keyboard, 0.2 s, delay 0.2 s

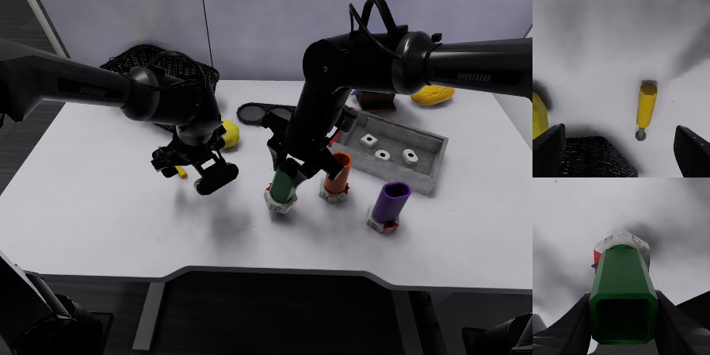R 37 407 344, -19 98 6, 73 18 -66, 39. L -160 467 437, -25 85 47, -81 9 -58, 76. Camera 536, -1 77 63, 100 1 0

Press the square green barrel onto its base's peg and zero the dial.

R> d1 f5 s3 k1 e1 l2 x39 L> a8 f1 w4 q1 j1
